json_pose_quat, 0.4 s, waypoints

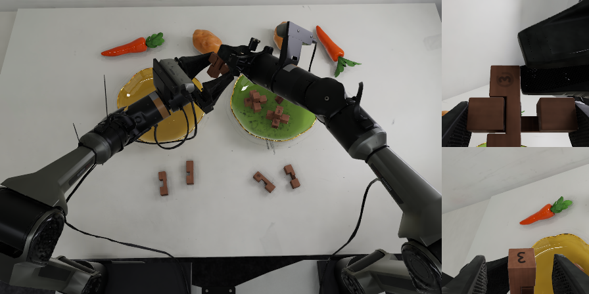R 403 -30 323, 68 64 -35, 30 -68 -67, 42. L 392 -2 292, 55 -83 5, -83 -53 18, 61. Camera 0 0 850, 37 -1 -93, -2 -100 0
{"right": {"position": [0.403, -0.030, 0.323], "rotation": [0.397, -0.822, 0.016, -0.408], "gripper": 0.042}, "left": {"position": [0.392, -0.002, 0.292], "rotation": [0.401, 0.634, -0.270, 0.603], "gripper": 0.061}}

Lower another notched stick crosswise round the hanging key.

{"right": {"position": [0.380, -0.066, 0.307], "rotation": [0.438, -0.829, 0.132, -0.321], "gripper": 0.074}, "left": {"position": [0.386, 0.004, 0.292], "rotation": [0.392, 0.635, -0.271, 0.608], "gripper": 0.049}}
